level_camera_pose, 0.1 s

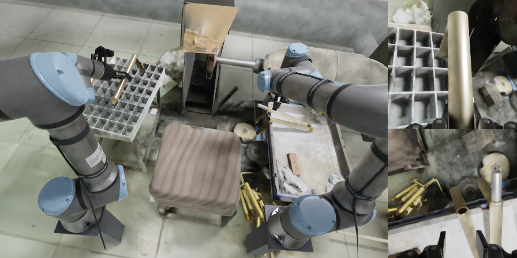R 420 825 713, 6 100 -3, 37 0 93, 39. L -307 762 820, 46 72 53, 88 -30 -37, 28. Camera 1033, 2 82 57, 100 -3 0
R605706428506600497537500593039 L423691455546572553588470463028

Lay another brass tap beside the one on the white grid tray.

R621720428506600499506500600039 L401692463542571556591469472000
